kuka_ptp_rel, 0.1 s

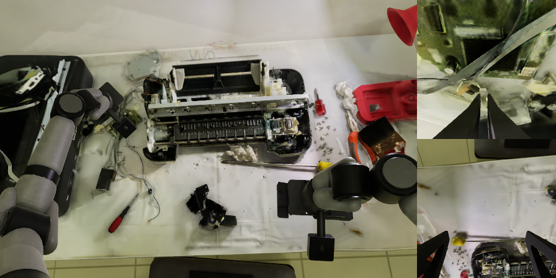R joints -14 79 -21 -141 -29 -49 -82, 293 -177 156, -3 1 -100, -3 100 1, 89. L joints -28 31 -19 -65 -80 -30 -56, 564 348 17, 28 20 -94, -75 65 -8, 8. Camera 153 -30 888, 36 9 -93, 8 -99 -6

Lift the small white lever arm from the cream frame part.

R: PTP_REL {A1 -0.55, A2 -0.52, A3 -0.23, A4 1.10, A5 0.69, A6 -0.12, A7 0.58}
R: GRIP(45.9)
L: PTP_REL {A1 0.98, A2 3.10, A3 -0.28, A4 -4.93, A5 3.53, A6 0.73, A7 -2.61}
L: GRIP(3.2)
